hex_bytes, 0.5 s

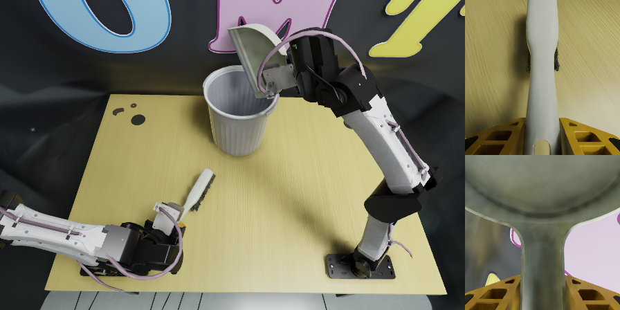R 175 426 554, 6 35 93, -42 -84 34, 27. L -151 774 249, 31 67 68, 91 0 -42, 22. Camera 882, 2 85 53, 100 -2 0

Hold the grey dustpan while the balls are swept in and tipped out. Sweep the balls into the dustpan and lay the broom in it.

5896FB7138D398DB47FFF800800800800800800FFF
